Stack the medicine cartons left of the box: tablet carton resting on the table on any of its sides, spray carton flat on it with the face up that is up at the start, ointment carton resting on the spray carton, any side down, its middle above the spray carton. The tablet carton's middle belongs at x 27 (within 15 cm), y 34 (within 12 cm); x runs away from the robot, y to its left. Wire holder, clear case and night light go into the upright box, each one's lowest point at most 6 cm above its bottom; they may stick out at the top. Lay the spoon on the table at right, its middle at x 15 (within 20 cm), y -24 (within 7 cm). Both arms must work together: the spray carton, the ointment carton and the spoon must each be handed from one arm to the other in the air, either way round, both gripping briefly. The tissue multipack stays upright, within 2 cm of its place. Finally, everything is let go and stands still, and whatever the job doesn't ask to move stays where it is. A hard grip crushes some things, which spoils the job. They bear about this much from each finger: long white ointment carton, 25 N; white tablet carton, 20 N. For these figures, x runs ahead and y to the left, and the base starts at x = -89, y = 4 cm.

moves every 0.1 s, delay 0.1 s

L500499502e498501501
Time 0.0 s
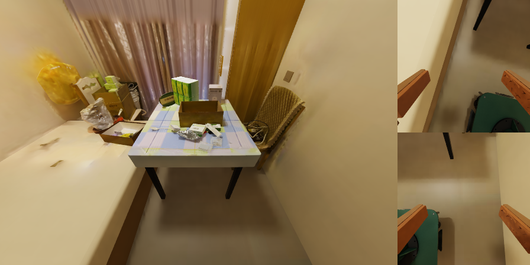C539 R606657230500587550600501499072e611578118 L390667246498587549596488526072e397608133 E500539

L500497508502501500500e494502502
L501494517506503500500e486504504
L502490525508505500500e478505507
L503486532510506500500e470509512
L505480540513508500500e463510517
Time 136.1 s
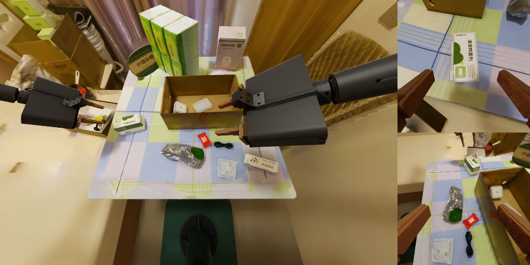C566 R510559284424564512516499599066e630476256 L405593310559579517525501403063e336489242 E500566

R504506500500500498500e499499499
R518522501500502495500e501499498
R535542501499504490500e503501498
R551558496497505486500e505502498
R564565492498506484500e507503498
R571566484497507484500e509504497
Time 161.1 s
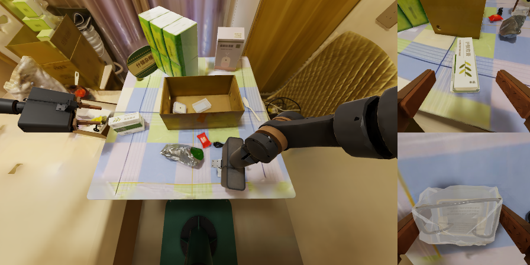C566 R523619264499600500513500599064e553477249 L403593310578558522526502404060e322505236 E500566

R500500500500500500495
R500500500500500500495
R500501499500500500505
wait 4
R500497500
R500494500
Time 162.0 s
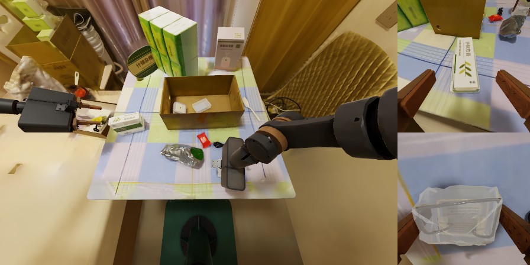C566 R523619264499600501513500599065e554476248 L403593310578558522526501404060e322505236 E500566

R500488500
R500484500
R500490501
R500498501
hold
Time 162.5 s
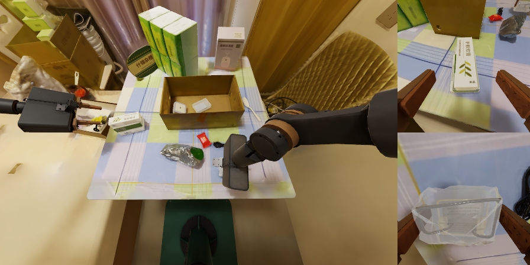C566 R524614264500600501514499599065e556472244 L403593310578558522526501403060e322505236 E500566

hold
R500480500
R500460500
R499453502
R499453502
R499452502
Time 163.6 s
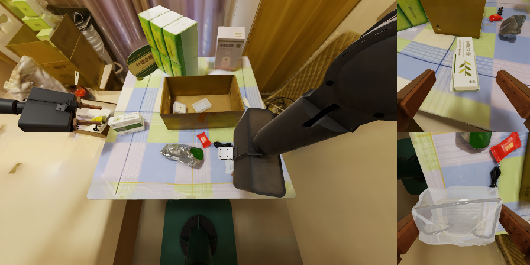C566 R523584264499600501514499599065e568459228 L403593310578558522526501403060e322505236 E500566

R500500503e500501502
R498498511e500503507
R495496523e499505514
R493495534500499501500e498508520
R493494543e498511525
R494493551499499501500e498515529
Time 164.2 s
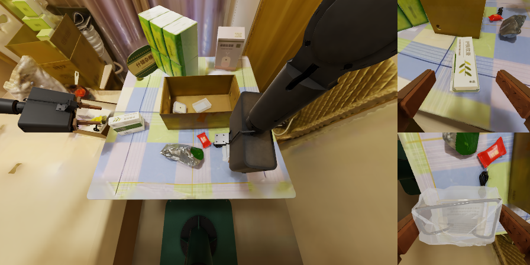C566 R521581277499600500512500599065e567462236 L403593310578558522526501403060e322505236 E500566

R495493556e497518532
R497494558500499501500e497520533
R499495559500498501500e497523534
R501497558500498500500e497526534
R503498556500498500500e497528533
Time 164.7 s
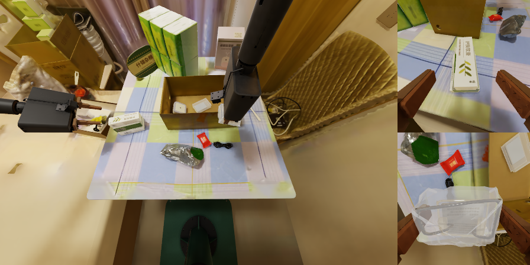C566 R520578308497600499509501600065e566473252 L403593310578558522526501403060e322505236 E500566

R505499551500497500500e497528530
R506500546501497499500e498528528
R506501540501497499500e498528525
R506501534500497499500e498527521
R506502528500497499500e498524518
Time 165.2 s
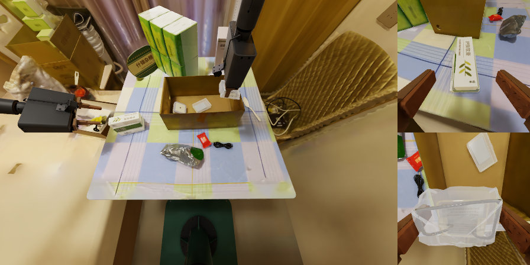C566 R524577331499600500503500600065e565486266 L403593310578558522526501404060e322505236 E500566

R504502521500497500500e498520514
R503502514e499514509
R502501508e499509505
R500501503e499504502
hold
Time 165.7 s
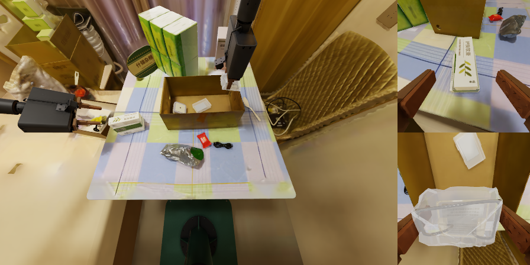C566 R525578338499600500501500600065e564494271 L403593310578558522526501404060e322505236 E500566

hold
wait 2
R500512502e498505503
R500541504e498517509
R500573504e497530516
R500589498e497538518
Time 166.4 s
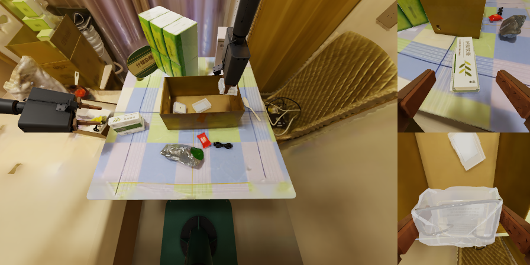C566 R524594340498600501500499600065e563500274 L403593310578558522526501404060e322505236 E500566

R501583493e497536515
R501555492e498525510
R500522495e499510504
R500504499
hold
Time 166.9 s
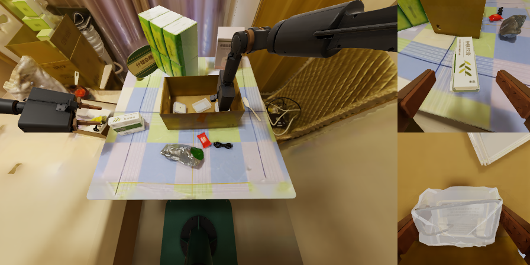C566 R525619337499600499501501600065e562511279 L403593310578558522526501404060e322505236 E500566

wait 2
R500501500500499499500
R500502500
R499502500
R500502500
R500502500
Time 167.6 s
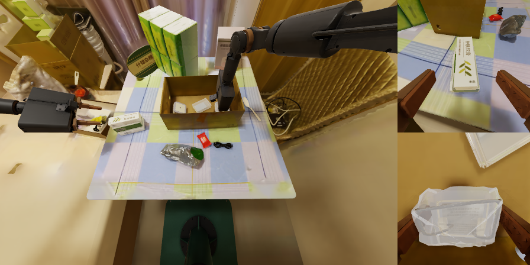C566 R525619337500600499500501600065e562511279 L403593310578558522526501404060e322505236 E500566

R500503500
R500503500
R500503500
R500502500
R500502500
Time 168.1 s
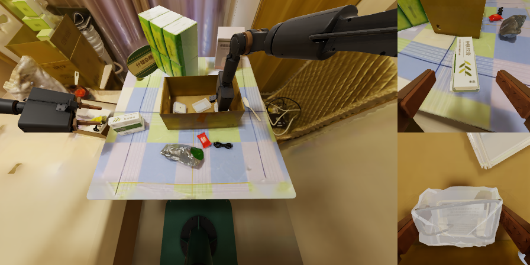C566 R525620337499600499500501600065e562512279 L403593310578558522526501404060e322505236 E500566

R501503500
R500500500
R500500500
hold
hold
R500500500500500500514
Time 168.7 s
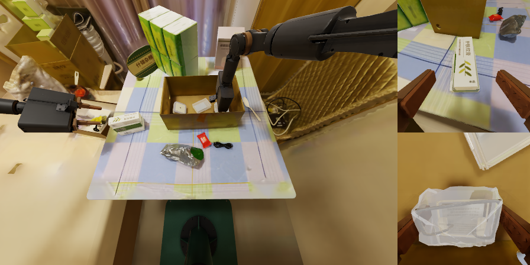C566 R524620338499600500500500600065e562512279 L403593310578558522526501404060e322505236 E500566

R500500500500500500508
R500500500500500500505
hold
R500476500
R500452500
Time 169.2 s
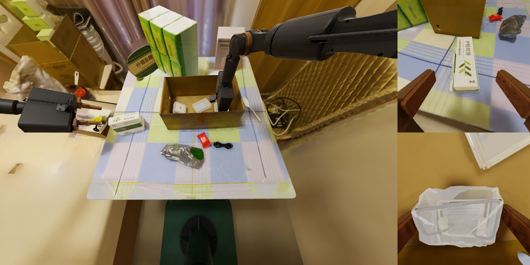C566 R525618336501600498500502600072e562510278 L403593310578558522526501404060e322505236 E500566

R499447502
R499453502
R500455501
R500455501
R500455502
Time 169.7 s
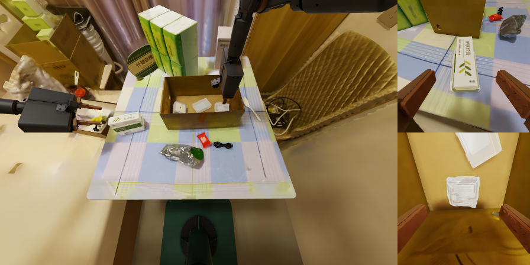C566 R525592337501600499500501600072e563499274 L403593310578558522526501403060e322505236 E500566

R499455502
R499474501
R499492501
hold
hold
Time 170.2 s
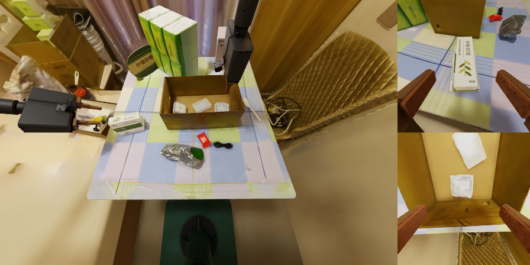C566 R525580338501600500500500600072e563495271 L403593310578558522526501404060e322505236 E500566

hold
hold
hold
hold
hold
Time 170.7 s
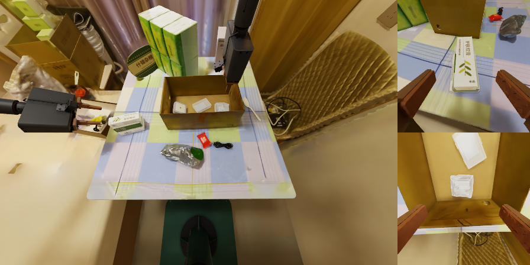C566 R525580338500600500500500600072e563495271 L403593310578558522526501404060e322505236 E500566

hold
hold
hold
hold
hold
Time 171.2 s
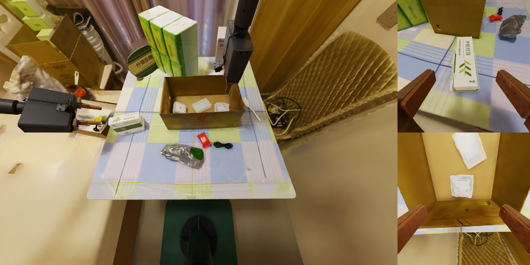C566 R525580338500600500500500600072e563495271 L403593310578558522526501404060e322505236 E500566

done
